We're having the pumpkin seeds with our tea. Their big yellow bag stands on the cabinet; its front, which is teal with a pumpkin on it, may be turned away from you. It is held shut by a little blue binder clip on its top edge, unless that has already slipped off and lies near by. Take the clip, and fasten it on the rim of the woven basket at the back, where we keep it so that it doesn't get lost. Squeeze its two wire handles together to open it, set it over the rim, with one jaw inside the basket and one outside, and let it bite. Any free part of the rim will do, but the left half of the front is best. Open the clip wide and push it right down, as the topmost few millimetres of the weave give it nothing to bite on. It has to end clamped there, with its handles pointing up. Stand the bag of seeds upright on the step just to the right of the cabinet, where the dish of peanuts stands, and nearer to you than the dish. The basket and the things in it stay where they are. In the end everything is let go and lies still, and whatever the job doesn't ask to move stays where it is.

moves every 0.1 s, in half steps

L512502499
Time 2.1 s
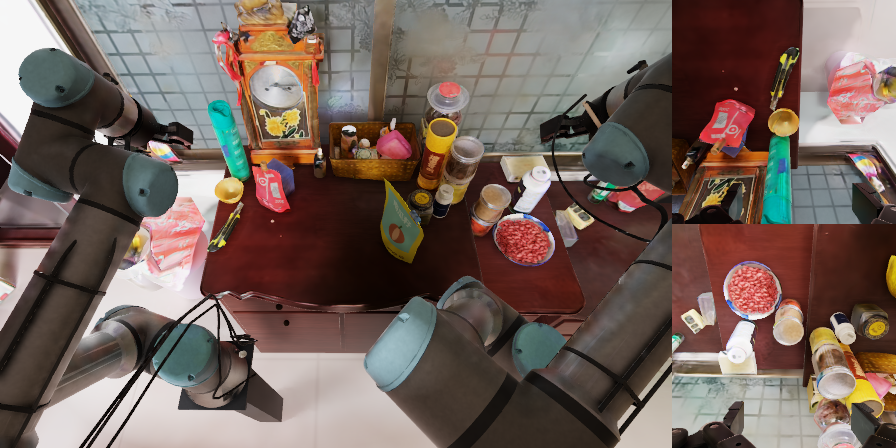C558 R610641386502587548400501502088 L407645392501588547400500503088

L524504496498498500500
L561508490494494499500
L593514484490490499500
L637518478486486497494
L668520473484484495494
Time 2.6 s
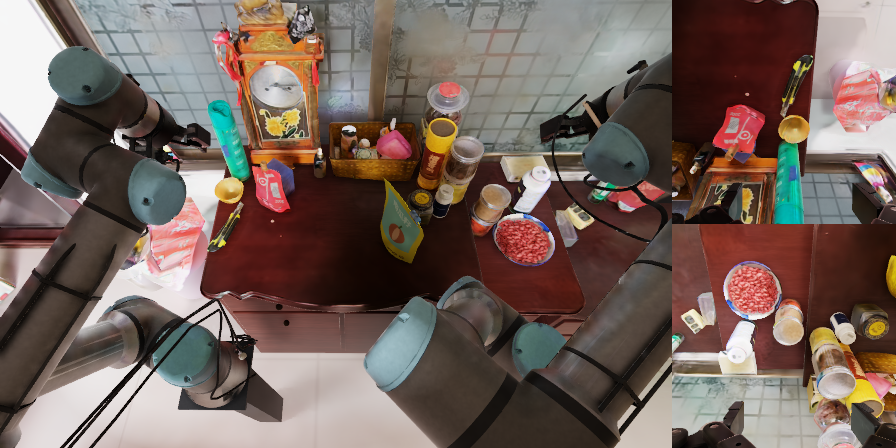C558 R610641386502587548400501502088 L417647390500590543400500499088

L690524469482482496490
L704526468480480496490
L710528465478480496490
L714528465478480496493
L716528465478480496492
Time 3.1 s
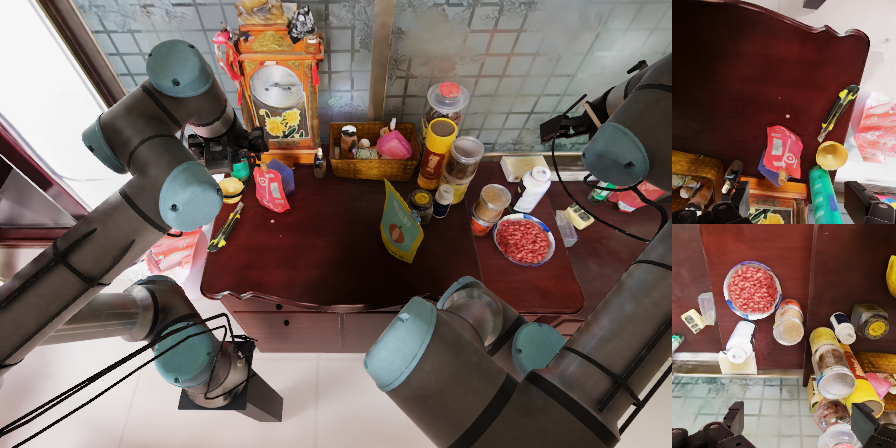C558 R610641386502587548400501502088 L447651386499594533401502489077

L718528462478480496493
L718528462478480496492
L718530462478480496494
L718530462478480496492
L718530462478480496493
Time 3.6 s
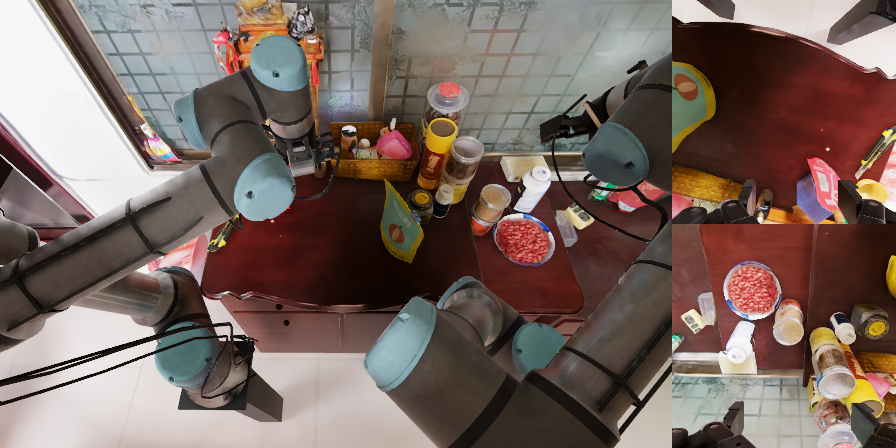C558 R610641386502587548400501502088 L476655381498597522402503479069

L718530462478478496492
L720530462478478496494
L720530464478478496492
L720530464478480496493
L710542465480480496493
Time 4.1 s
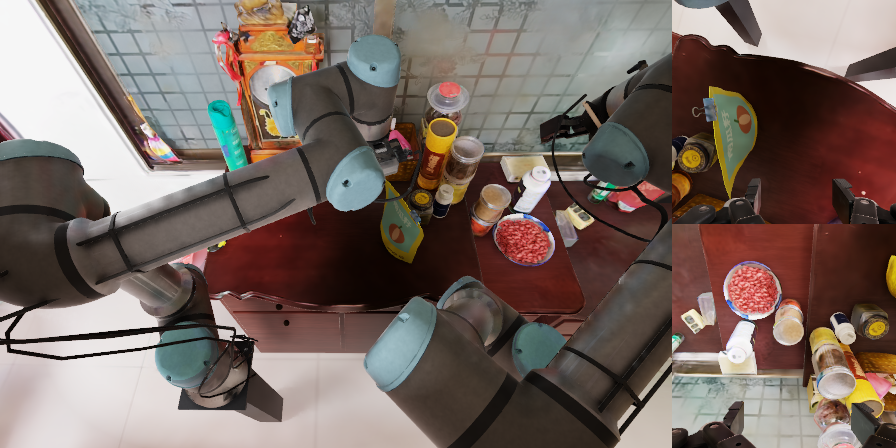C558 R610641386502587548400501502088 L512660375498600509406501467060

L700554468482482496495
L670564473484486495500
L642570475488488497500
L605562483490492497500
L577552487494494499500
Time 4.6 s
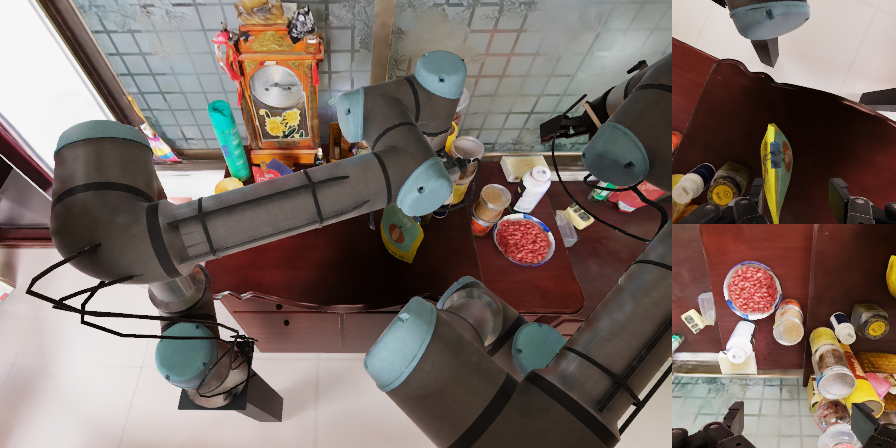C558 R610641386502587548400501502088 L535668372499600502408500461056

L549534492
L530520495
L516510497
L510504497
L506502497
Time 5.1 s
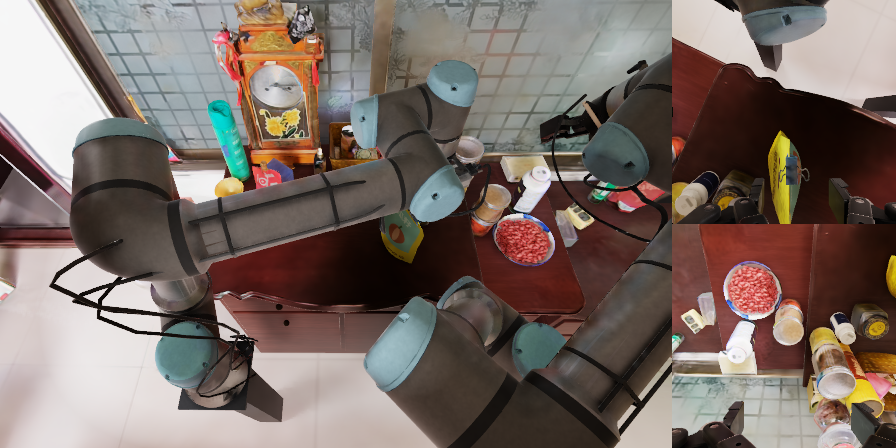C558 R610641386502587548400501502088 L541672371499600500409500459056

hold
hold
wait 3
L498510502
L496520502500496500500
L494542505500494500500
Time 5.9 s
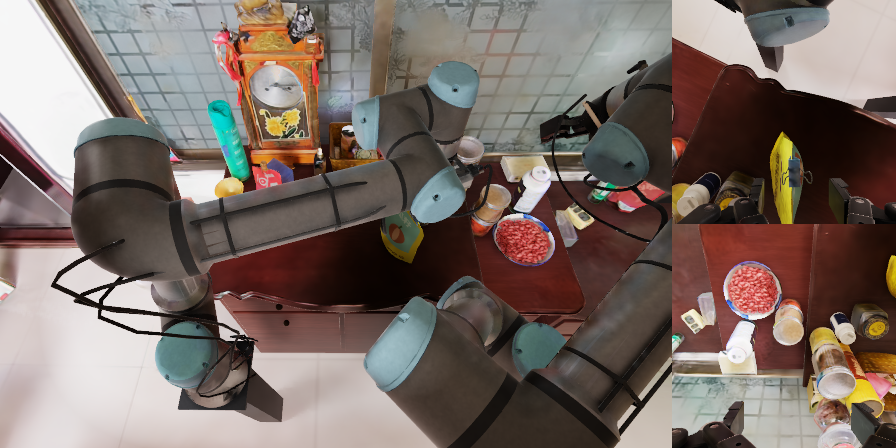C558 R610641386502587548400501502087 L541673370500600500409500459056

L492562505500492500500
L492568505500492500494
L492570505500494500494
L494562505500496500490
L494552503500498500490
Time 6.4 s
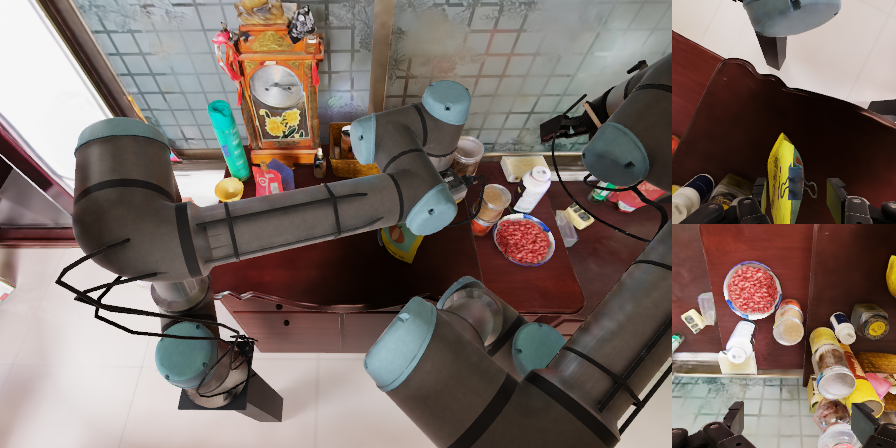C558 R610641386502587548400501502087 L541681371500600500410500456053

L496538502500498500494
L496524502
L496514502498498502460
L496508502498498502460
L496504502498500502460
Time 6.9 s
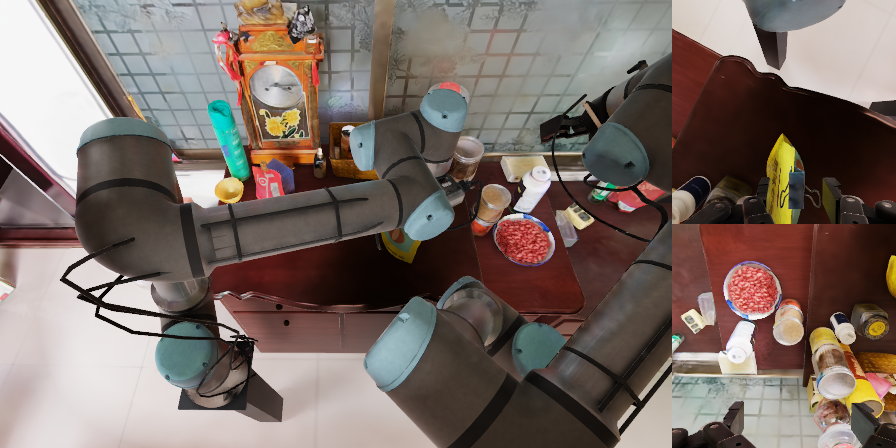C558 R610641386502587548400501502087 L541686371500600500410500456046

L496502502500500500460
L498500502500500500463
L498500500500500500475
L498500500500500500481
L500500500500500500481
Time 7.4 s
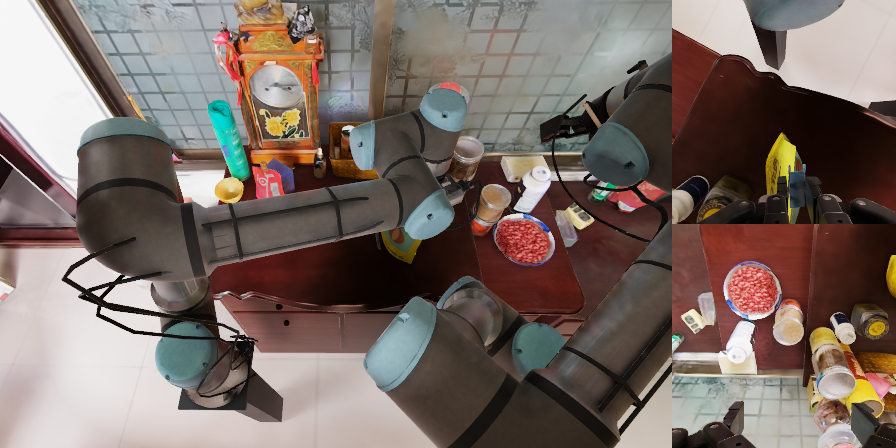C558 R610641386502587548400501502087 L540686371500600500411500455019

L500488500500500500481
L500474500
L495450509500496500490
L492426519502492500490
L471430559502476498490
L452442597504462498490
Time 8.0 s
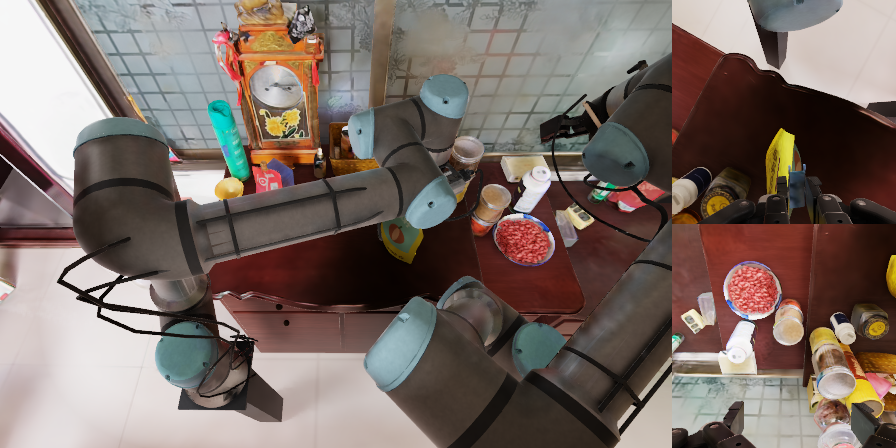C558 R610641386502587548400501502087 L539679374500600500412500452019

L432466635504446498490
L418484662506436495490
L409514675506428495490
L404536681506424495490
L402554683506422495490
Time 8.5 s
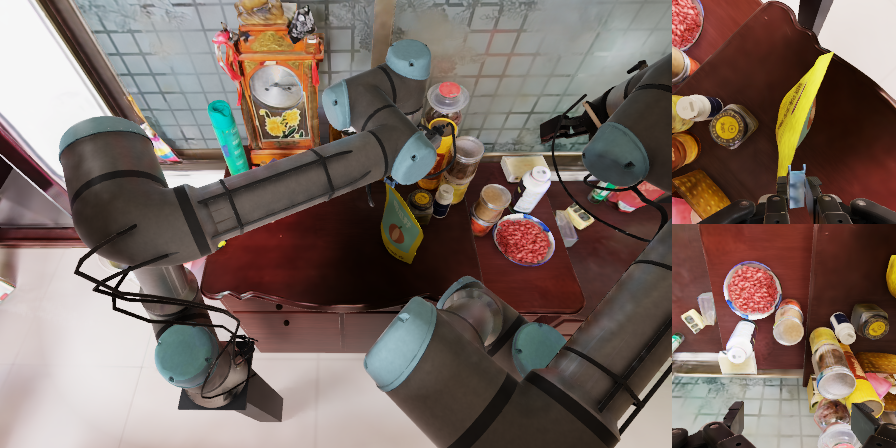C558 R610641386502587548400501502087 L528677394501600502430502429019

L402566681506422497490
L400574682506422497490
L400578680506422497490
L401576676506424497490
L405574671506426497490
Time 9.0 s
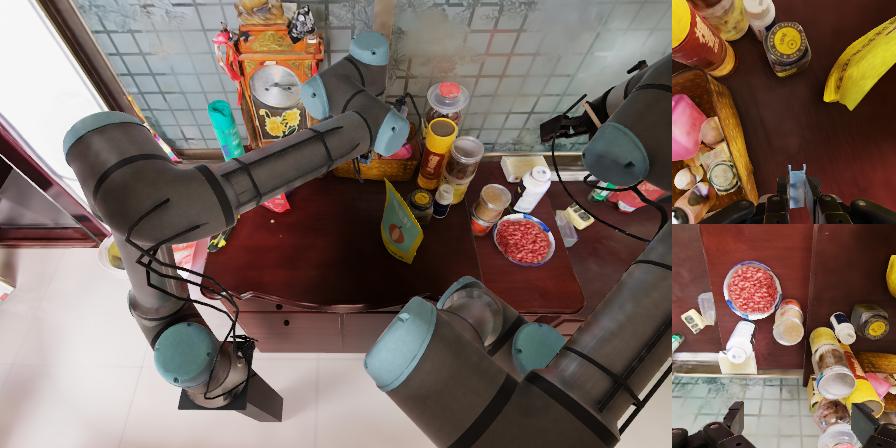C558 R610641386502587548400501502087 L514688422501600506464506407019

L421574650506438497490
L435576628504448498490
L457580598504464498490
L473584577502476498490
L485574554502486500490
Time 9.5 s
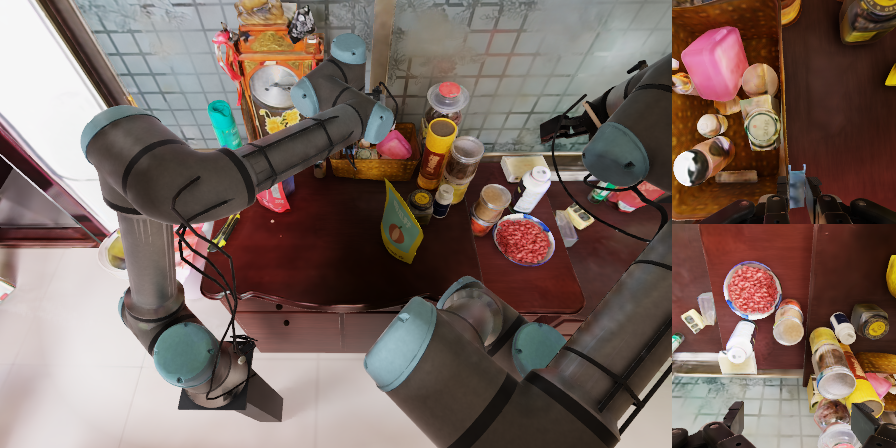C558 R610641386502587548400501502087 L503699441500600508491508401019

L493564539502492500490
L496544522
L497530512
L499516506
L500510504
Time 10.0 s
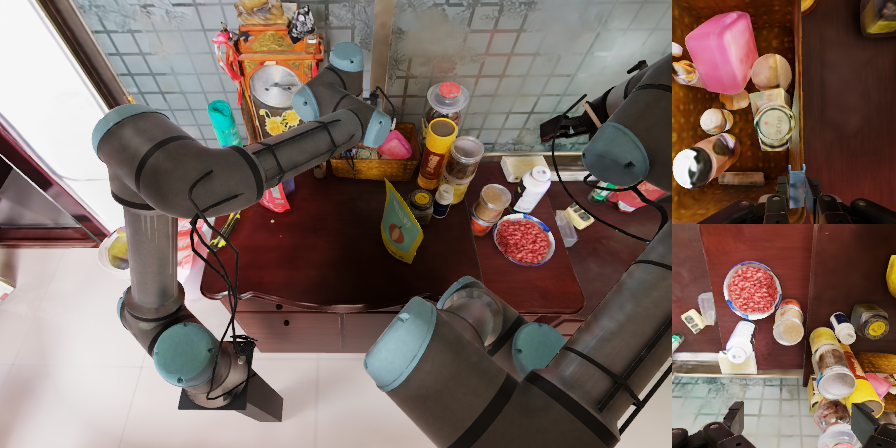C558 R610641386502587548400501502087 L502706446500600509494509401019

L500506502
L500504502
hold
hold
hold
